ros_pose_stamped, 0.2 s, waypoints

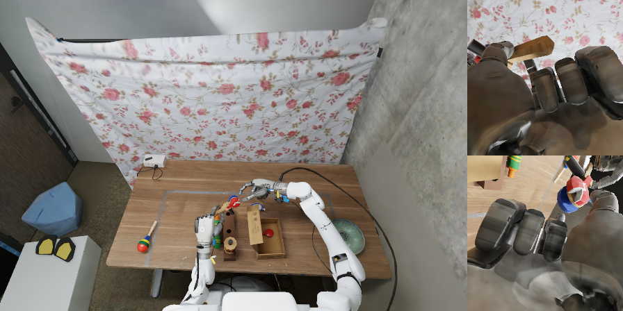R 528 13 329, -46 77 -45, -85 -23 48, 49, tips -63 -133 236, -59 -191 236, -29 -144 135, -8 -146 131, 11 -151 124. L 484 117 285, 86 -32 -39, 51 52 69, 17, tips -64 153 221, -66 180 222, -32 151 125, -12 153 123, 9 160 116. Camera -103 62 1332, 67 0 -75, 0 -100 0
right_pose: {position: {x: 0.5279, y: 0.0129, z: 0.3290}, orientation: {x: -0.596, y: 0.607, z: 0.512, w: 0.121}}
right_gripper: {position: 0.0487}
right_thumb: {thumb_x: -0.0630, thumb_y: -0.1333, thumb_z: 0.2357}
right_index: {index_x: -0.0590, index_y: -0.1914, index_z: 0.2362}
right_middle: {middle_x: -0.0290, middle_y: -0.1436, middle_z: 0.1346}
right_ring: {ring_x: -0.0077, ring_y: -0.1461, ring_z: 0.1306}
right_little: {little_x: 0.0112, little_y: -0.1514, little_z: 0.1240}
left_pose: {position: {x: 0.4838, y: 0.1172, z: 0.2848}, orientation: {x: 0.472, y: 0.689, z: 0.133, w: 0.534}}
left_gripper: {position: 0.0170}
left_thumb: {thumb_x: -0.0642, thumb_y: 0.1531, thumb_z: 0.2210}
left_index: {index_x: -0.0660, index_y: 0.1803, index_z: 0.2225}
left_middle: {middle_x: -0.0318, middle_y: 0.1509, middle_z: 0.1255}
left_ring: {ring_x: -0.0119, ring_y: 0.1533, ring_z: 0.1229}
left_little: {little_x: 0.0088, little_y: 0.1602, little_z: 0.1159}

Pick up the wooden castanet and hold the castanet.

right_pose: {position: {x: 0.5318, y: 0.0191, z: 0.3318}, orientation: {x: -0.586, y: 0.606, z: 0.524, w: 0.120}}
right_gripper: {position: 0.0508}
right_thumb: {thumb_x: -0.0629, thumb_y: -0.1334, thumb_z: 0.2357}
right_index: {index_x: -0.0589, index_y: -0.1912, index_z: 0.2362}
right_middle: {middle_x: -0.0290, middle_y: -0.1437, middle_z: 0.1345}
right_ring: {ring_x: -0.0076, ring_y: -0.1460, ring_z: 0.1307}
left_pose: {position: {x: 0.4838, y: 0.1173, z: 0.2870}, orientation: {x: 0.472, y: 0.687, z: 0.135, w: 0.536}}
left_gripper: {position: 0.0000}
left_index: {index_x: -0.0657, index_y: 0.1797, index_z: 0.2223}
